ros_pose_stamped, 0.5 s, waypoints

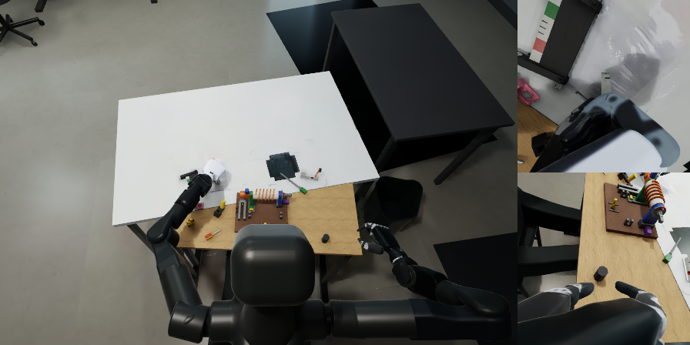R 298 -348 198, 24 71 -67, 96 -6 28, 24, tips -22 107 164, -24 151 180, -27 98 112, -47 103 114, -64 103 107. L 629 219 61, 1 1 -100, 81 -59 0, 21, tips 47 111 158, 49 158 162, 42 111 103, 62 113 95, 77 117 89. Camera -90 27 1272, 52 -1 -85, -1 -100 0
right_pose: {position: {x: 0.2983, y: -0.3482, z: 0.1978}, orientation: {x: -0.625, y: -0.665, z: -0.372, w: 0.168}}
right_gripper: {position: 0.0236}
right_thumb: {thumb_x: -0.0221, thumb_y: 0.1065, thumb_z: 0.1636}
right_index: {index_x: -0.0238, index_y: 0.1507, index_z: 0.1804}
right_middle: {middle_x: -0.0271, middle_y: 0.0978, middle_z: 0.1122}
right_ring: {ring_x: -0.0465, ring_y: 0.1028, ring_z: 0.1136}
right_little: {little_x: -0.0635, little_y: 0.1029, little_z: 0.1071}
left_pose: {position: {x: 0.6290, y: 0.2188, z: 0.0611}, orientation: {x: -0.892, y: -0.452, z: -0.010, w: 0.003}}
left_gripper: {position: 0.0213}
left_thumb: {thumb_x: 0.0473, thumb_y: 0.1115, thumb_z: 0.1575}
left_index: {index_x: 0.0492, index_y: 0.1577, index_z: 0.1618}
left_middle: {middle_x: 0.0420, middle_y: 0.1111, middle_z: 0.1026}
left_ring: {ring_x: 0.0617, ring_y: 0.1131, ring_z: 0.0952}
left_little: {little_x: 0.0774, little_y: 0.1173, little_z: 0.0890}

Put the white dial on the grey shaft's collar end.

right_pose: {position: {x: 0.2980, y: -0.3483, z: 0.1974}, orientation: {x: -0.626, y: -0.665, z: -0.372, w: 0.168}}
right_gripper: {position: 0.0294}
right_thumb: {thumb_x: -0.0221, thumb_y: 0.1069, thumb_z: 0.1634}
right_index: {index_x: -0.0237, index_y: 0.1499, index_z: 0.1803}
right_middle: {middle_x: -0.0270, middle_y: 0.0979, middle_z: 0.1121}
left_pose: {position: {x: 0.6318, y: 0.2170, z: 0.0411}, orientation: {x: -0.892, y: -0.451, z: 0.000, w: 0.004}}
left_gripper: {position: 0.0279}
left_thumb: {thumb_x: 0.0473, thumb_y: 0.1118, thumb_z: 0.1574}
left_index: {index_x: 0.0492, index_y: 0.1571, index_z: 0.1617}
